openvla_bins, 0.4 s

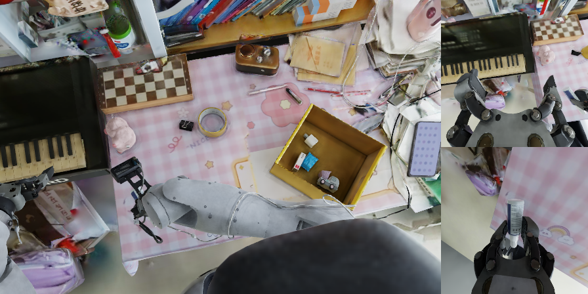R -204 150 944, -43 16 89, 76 -48 45, 30. L -453 51 812, -6 -61 79, 100 -5 3, 121. Camera 1032, 0 -28 -96

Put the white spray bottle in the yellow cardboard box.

161 112 105 132 134 126 0 128 128 128 128 128 128 255
